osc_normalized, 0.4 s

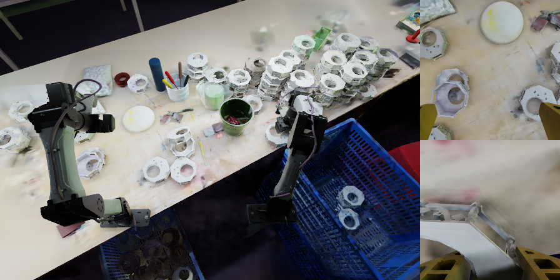R 394 -431 42, -1 1 -100, 21 -98 -1, 38. L 272 361 316, 49 3 -87, 2 -100 -2, 94. Camera -183 -30 979, 50 -2 -87, -4 -100 1

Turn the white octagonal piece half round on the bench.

[-0.078, -0.024, 0.002, -0.010, -0.002, -0.475, 0.28, 0.000, 0.000, 0.000, 0.000, 0.000, 0.000, -1.00]
